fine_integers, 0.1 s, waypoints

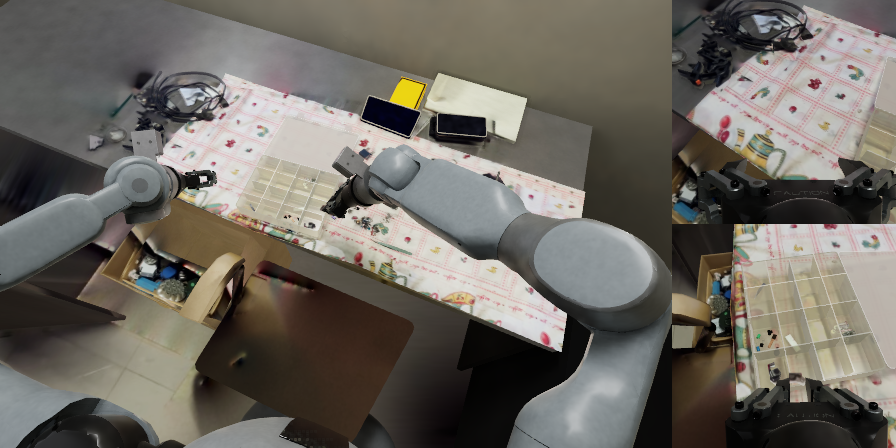R 547 170 91, 10 50 -86, 99 -16 2, 19. L 473 482 143, 50 29 -82, 50 -87 0, 101. Camera 137 -9 879, 42 16 -89, 35 -94 0
54653,16954,9055,-20877,-17866,-5941,1860,47285,48236,14284,-27576,-7354,-8755,10084

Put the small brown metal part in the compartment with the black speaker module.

52282,19502,8143,-20162,-18381,-5649,1440,47257,48202,14268,-27554,-7378,-8812,10100
